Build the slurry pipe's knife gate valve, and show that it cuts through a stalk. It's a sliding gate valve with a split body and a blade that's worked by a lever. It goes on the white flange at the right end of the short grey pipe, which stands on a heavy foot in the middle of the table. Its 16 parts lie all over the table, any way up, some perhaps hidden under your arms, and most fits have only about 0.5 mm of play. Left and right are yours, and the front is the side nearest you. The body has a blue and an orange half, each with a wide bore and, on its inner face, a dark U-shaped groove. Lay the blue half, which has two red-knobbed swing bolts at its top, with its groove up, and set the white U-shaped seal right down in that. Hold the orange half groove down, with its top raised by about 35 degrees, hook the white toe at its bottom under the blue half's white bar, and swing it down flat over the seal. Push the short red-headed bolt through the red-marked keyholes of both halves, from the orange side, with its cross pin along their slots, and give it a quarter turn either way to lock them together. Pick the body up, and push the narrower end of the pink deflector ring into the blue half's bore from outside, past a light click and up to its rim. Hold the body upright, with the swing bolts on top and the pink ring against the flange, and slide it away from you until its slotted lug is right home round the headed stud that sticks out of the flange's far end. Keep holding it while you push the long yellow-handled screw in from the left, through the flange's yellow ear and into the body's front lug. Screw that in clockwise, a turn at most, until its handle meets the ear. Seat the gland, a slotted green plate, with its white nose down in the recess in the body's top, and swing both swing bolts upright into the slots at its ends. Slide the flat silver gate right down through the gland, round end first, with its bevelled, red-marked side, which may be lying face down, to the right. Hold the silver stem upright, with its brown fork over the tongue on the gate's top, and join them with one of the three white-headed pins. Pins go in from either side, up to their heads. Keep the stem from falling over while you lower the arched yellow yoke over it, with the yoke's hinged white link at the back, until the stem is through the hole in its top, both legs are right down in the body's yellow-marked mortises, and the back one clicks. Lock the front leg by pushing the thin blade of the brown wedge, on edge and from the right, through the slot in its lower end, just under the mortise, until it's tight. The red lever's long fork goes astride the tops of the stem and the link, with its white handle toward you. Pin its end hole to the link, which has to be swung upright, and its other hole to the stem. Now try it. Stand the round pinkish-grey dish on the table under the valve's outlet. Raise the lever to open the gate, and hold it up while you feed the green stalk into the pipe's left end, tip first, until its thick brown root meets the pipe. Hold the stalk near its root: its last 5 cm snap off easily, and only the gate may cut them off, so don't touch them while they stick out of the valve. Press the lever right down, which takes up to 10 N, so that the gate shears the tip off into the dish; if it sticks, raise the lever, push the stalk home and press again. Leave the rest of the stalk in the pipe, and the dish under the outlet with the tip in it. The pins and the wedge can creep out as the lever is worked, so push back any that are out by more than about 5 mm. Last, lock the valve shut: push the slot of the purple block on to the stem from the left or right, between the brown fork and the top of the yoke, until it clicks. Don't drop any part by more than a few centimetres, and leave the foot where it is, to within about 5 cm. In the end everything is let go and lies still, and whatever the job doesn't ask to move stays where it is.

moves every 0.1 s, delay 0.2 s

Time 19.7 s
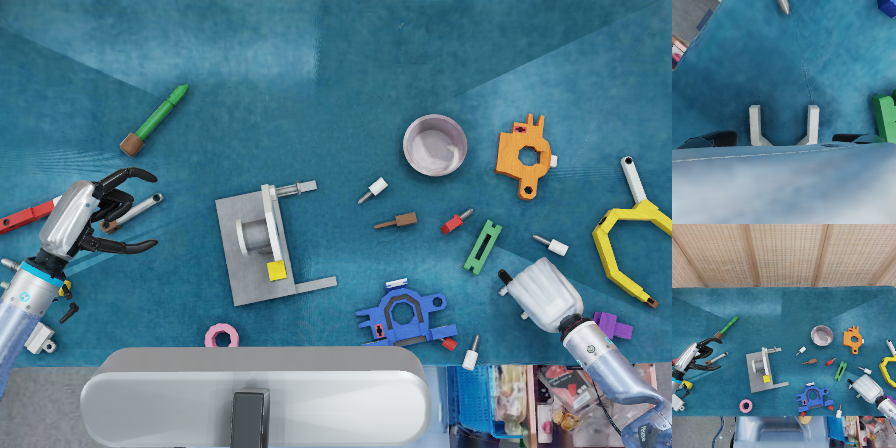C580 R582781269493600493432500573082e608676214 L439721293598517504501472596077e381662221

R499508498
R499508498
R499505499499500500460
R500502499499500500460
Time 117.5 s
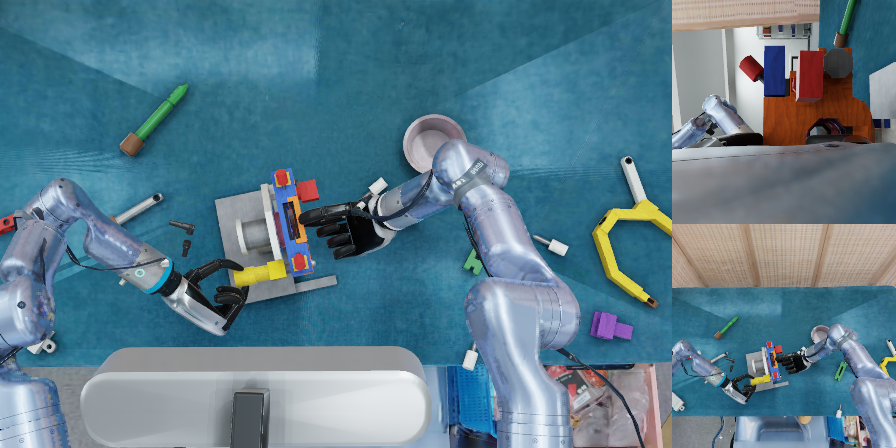C580 R490748295402499519499600500035e552667258 L466758275550564558521556420026e421663256

L500500500513500504490
L499500500508500502490
L500500500509500502490
L500500499512499503490
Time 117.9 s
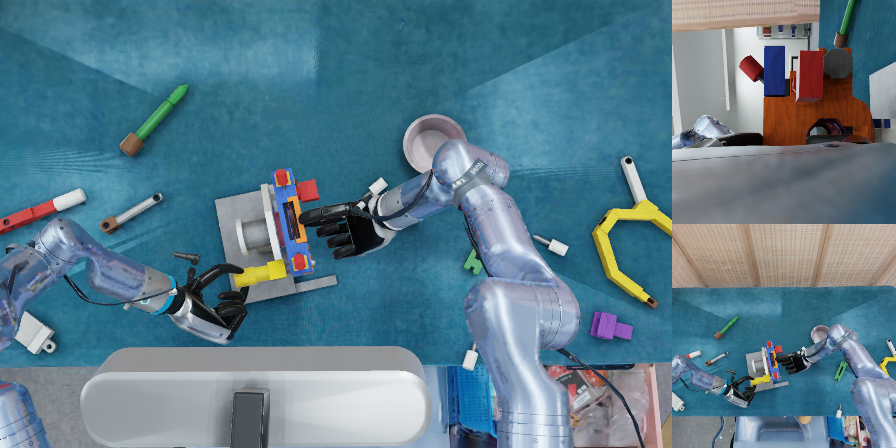C580 R490748295402499519499600500035e552667258 L466758274547554570518572433026e417651254

L500499499512499503490
L500500499512499503490
L500500499512500502490
L500500499512499502490
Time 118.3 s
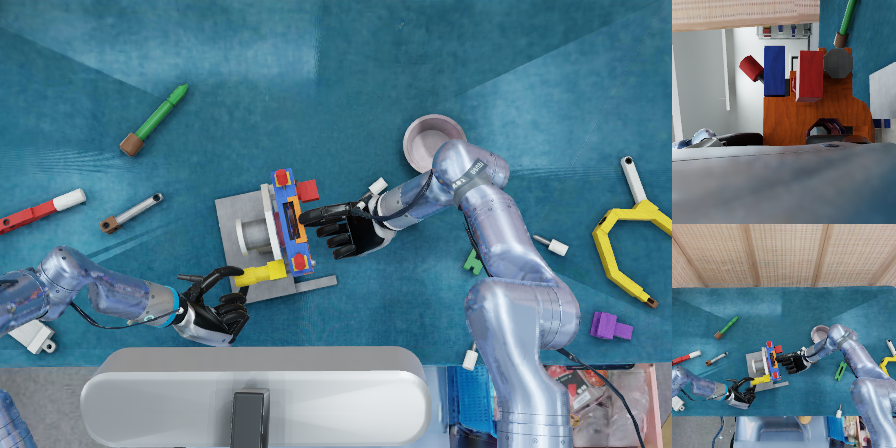C580 R490748295402499519499600500035e552667258 L466758274546544578515582445026e413647251

L500499499512499503490
L500499499512499503490
L500500499512499503490
L500500499512499502490
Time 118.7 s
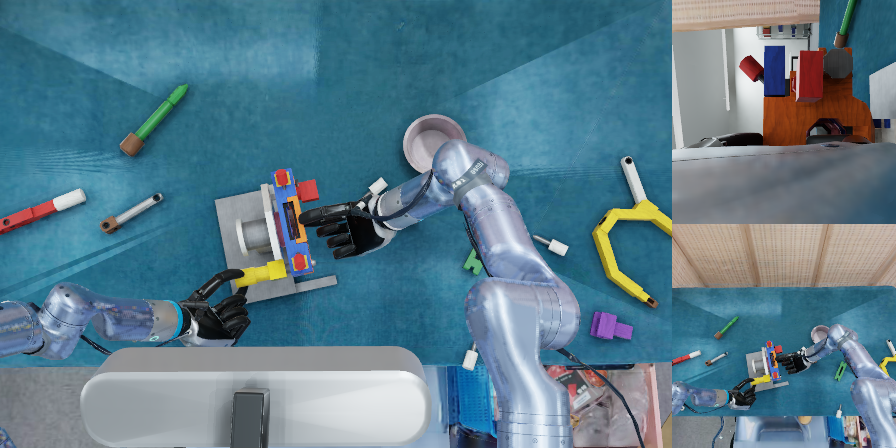C580 R490748295402499519499600500035e552667258 L466759274544531584512591461026e405649247

L500500499512499502490
L500499499512499503490
L500499499512500503490
L500500499512500503490
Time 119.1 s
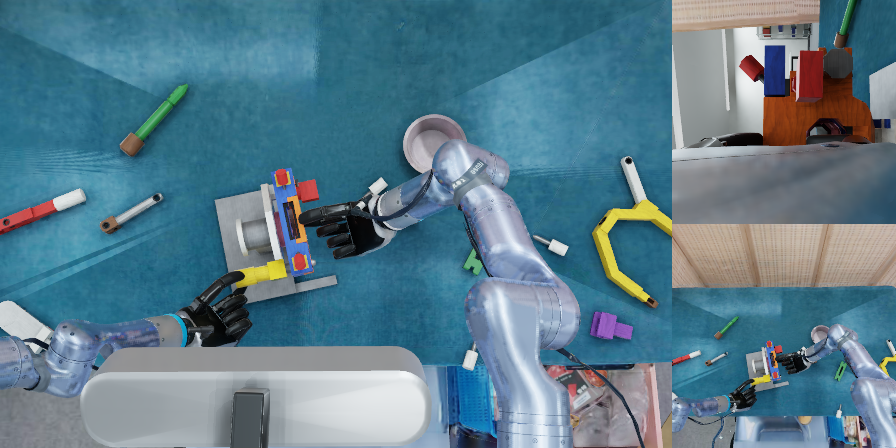C580 R489748295402499519499600500035e552667258 L466759274543517589509597477026e395658240

L500500499512500502490
L500500499512500502490
L500500499512500503490
L500499498512499503490
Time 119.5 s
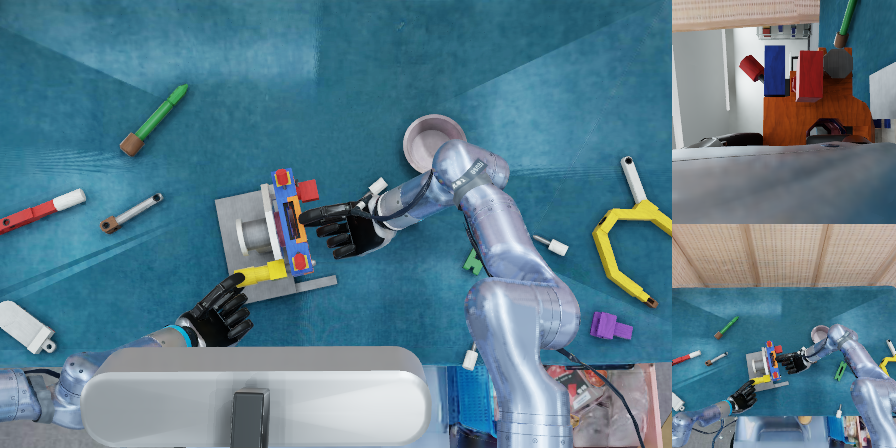C580 R490748295402499519499600500035e552667258 L466759274543503590505600494026e388670232

L500500498512499503490
L500500499512500503490
L500500499512500503490
L500500499512500503490
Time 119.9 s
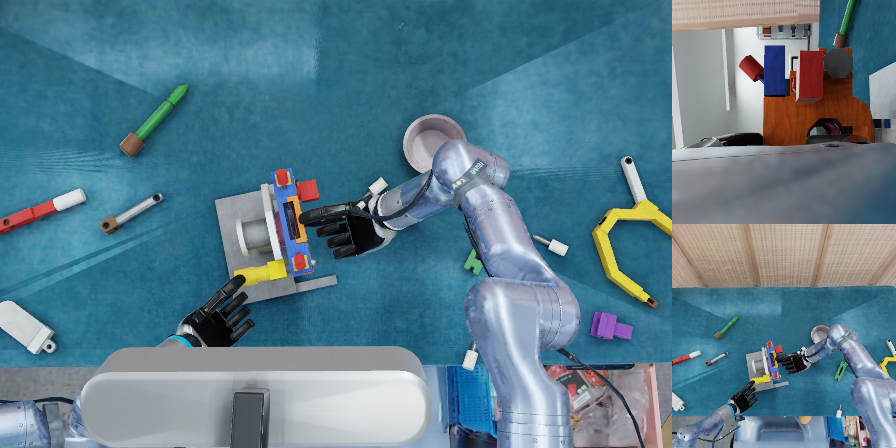C580 R490748295402499519499600500035e552667258 L466759274543489590501599512026e385682223

L500500500500500500490
L500500500500500500490
L499499499
L499499498
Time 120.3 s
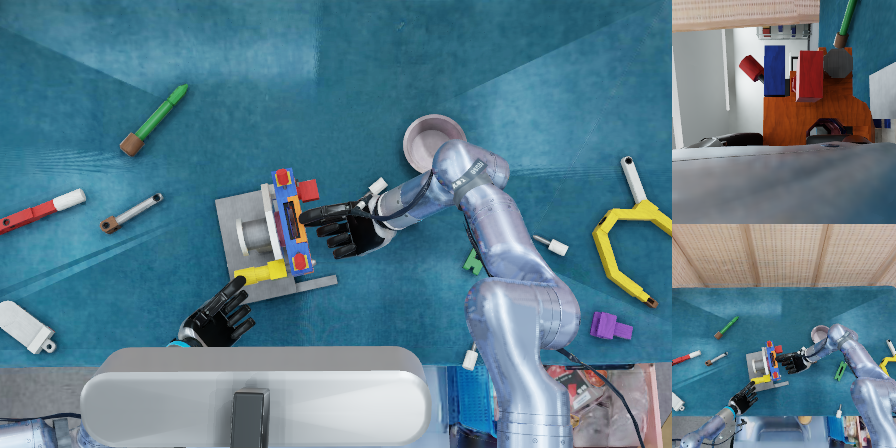C580 R490748295402499519499600500035e552667258 L466759274543482588500598521026e385688216

L499499499
L499499499
L499499499
R500500499500500500531 L499499499500500501530
R500500499500500500531 L499499499500500500530
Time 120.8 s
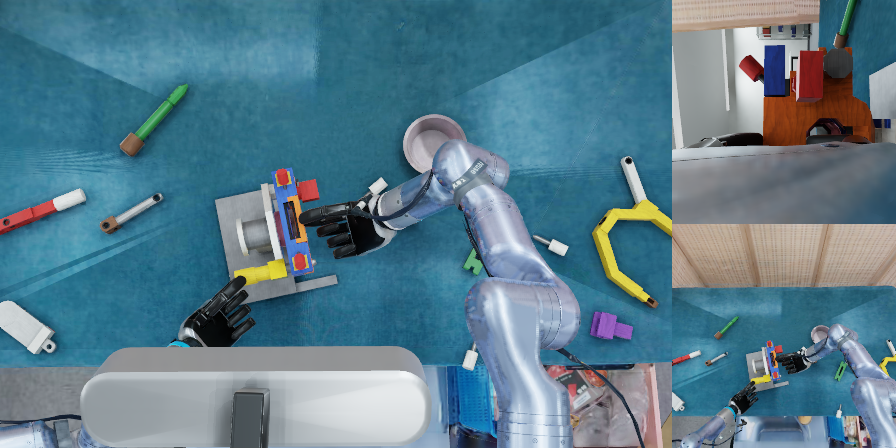C580 R490748295402499519499600500035e552667258 L466759274543480588499598522026e385689215

R500500500500500500525 L499499499500500500520
R503503500500500498506 L499500500500500500506
R503503500
R502502499
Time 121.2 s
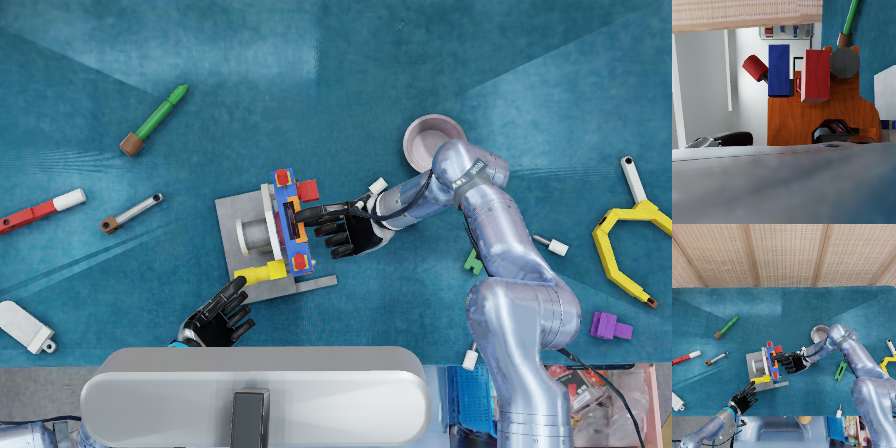C580 R489747295402498519498600500053e552667258 L466758274543480588499598522043e384689215

R502502500
hold
hold
hold
